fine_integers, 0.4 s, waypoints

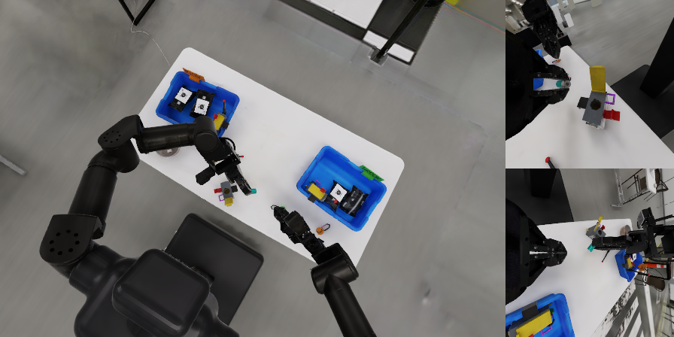R 350 -155 121, 20 65 -73, 95 -31 0, 0. L 360 -12 102, -19 -58 -79, 50 64 -58, 22. Camera 292 -82 1152, 15 9 -98, 52 -85 0
35040,-15475,12145,-20864,-15206,-8128,0,36043,-1155,10212,-8742,-28364,10068,2160

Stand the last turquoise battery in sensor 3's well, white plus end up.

35030,-15465,12146,-20897,-15194,-8123,0,36297,-406,10670,-6058,-28828,10238,0
